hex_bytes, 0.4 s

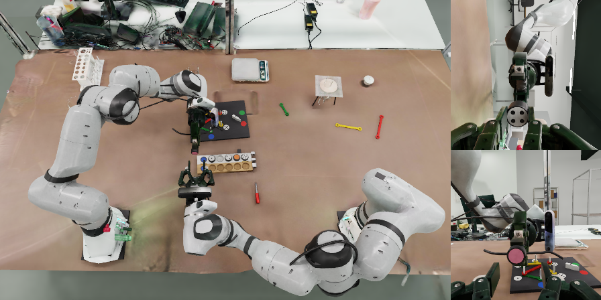R -118 1116 508, -3 -1 100, 100 0 3, 56. L -128 1112 573, 0 0 -100, 0 -100 0, 29. Camera 1286, 0 89 45, 100 0 0

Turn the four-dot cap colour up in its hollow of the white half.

8008008008008008005DC7FC80080180C80E812FFE
